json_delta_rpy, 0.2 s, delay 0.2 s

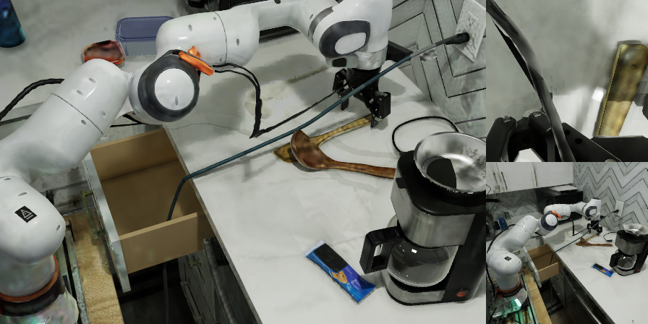R 789 196 5, 6 0 -100, 39 -92 2, 88. Camera 149 -748 940, 24 67 -70, 94 -34 0

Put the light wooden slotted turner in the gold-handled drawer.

{"arm": {"position": {"x": -0.3, "y": 0.2, "z": 0.5}}}
